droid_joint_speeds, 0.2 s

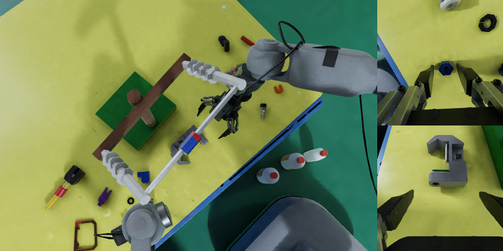R joints 5 52 -56 65 33 -10 -60, 546 -68 62, -1 60 -80, 100 2 0, 100. L joints 11 -45 38 -90 -154 -24 -82, 462 238 13, 0 1 -100, 96 -29 0, 36. Camera 463 91 957, 14 -13 -98, -67 -74 0

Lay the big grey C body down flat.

[-0.06, 0.04, 0.04, -0.05, 0.07, 0.04, 0.05, 0.00, 0.00, 0.00, 0.00, 0.00, 0.00, 0.00, 0.00, 0.64]
